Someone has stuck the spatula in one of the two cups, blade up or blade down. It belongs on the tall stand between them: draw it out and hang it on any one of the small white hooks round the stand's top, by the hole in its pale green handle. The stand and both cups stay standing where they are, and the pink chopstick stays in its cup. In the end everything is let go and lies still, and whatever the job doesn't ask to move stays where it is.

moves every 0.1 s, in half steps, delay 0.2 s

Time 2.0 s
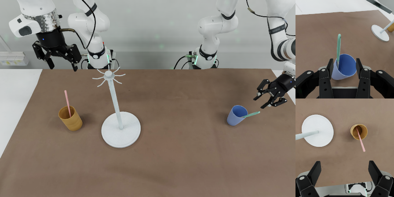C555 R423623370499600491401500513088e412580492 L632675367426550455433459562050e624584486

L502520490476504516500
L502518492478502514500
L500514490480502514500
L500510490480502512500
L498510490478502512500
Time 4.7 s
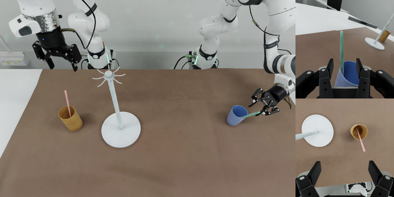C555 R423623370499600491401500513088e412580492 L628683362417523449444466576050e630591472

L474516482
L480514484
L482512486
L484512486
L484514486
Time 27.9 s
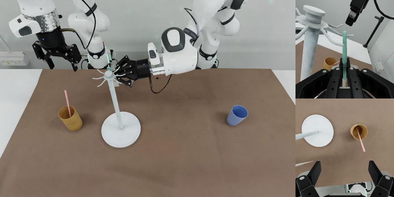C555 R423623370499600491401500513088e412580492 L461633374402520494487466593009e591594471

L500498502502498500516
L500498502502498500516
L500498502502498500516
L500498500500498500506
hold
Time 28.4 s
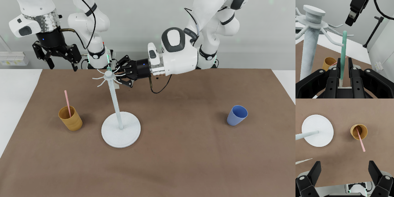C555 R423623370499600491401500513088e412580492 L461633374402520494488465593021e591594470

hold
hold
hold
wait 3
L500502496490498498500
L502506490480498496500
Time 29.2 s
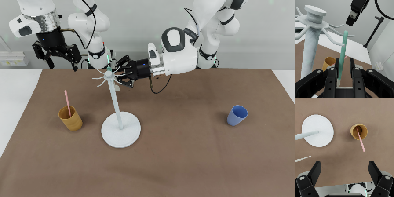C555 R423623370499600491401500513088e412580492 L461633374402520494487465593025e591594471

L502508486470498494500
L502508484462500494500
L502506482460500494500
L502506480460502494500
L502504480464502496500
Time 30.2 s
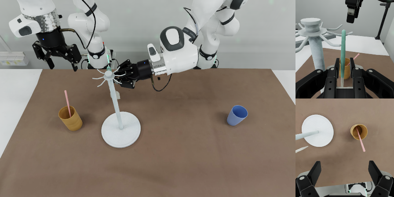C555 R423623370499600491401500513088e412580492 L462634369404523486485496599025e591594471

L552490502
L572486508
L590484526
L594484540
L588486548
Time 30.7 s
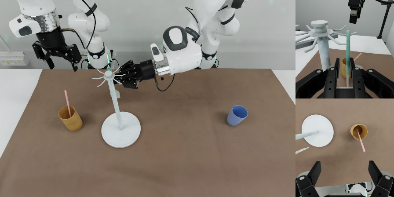C555 R423623370499600491401500513088e412580492 L467632367404523485484498599025e592592472

L566492544
L556496544
L548500540
L544500536
L542498532
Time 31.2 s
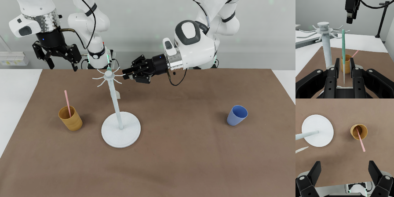C555 R423623370499600491401500513088e412580492 L478629371404523485484499599025e597587480

L538496530
L536496528
L534496528
L534496528
L534496526
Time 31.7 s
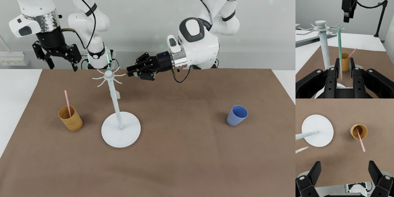C555 R423623370499600491401500513088e412580492 L482629375404524485484498599025e599585484

L528498522
L524498518
L520498516
L518498514
L518498512
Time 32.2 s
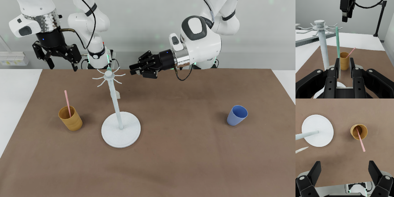C555 R423623370499600491401500513088e412580492 L484629377404524485484499599025e600584487

L516500510
L512498508
L506498506
hold
hold
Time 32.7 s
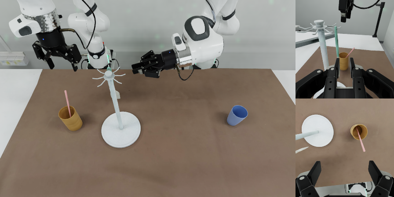C555 R423623370499600491401500513088e412580492 L486628378404522485485499599025e601584488

L496502498
L496502498
L496502498
L496502498
L496502498
L496502498
L496502498
L496502498
L496502498
L496502498
L496502498
L496502498
L496502498
L496502496
L496500496
L498500496
L498498496
L498496496
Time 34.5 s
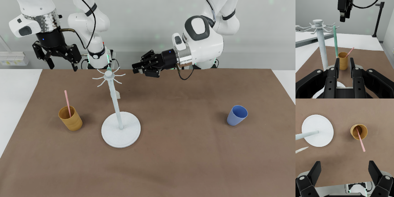C555 R423623370499600491401500513088e412580492 L486629379404522486485499599025e601583489

done
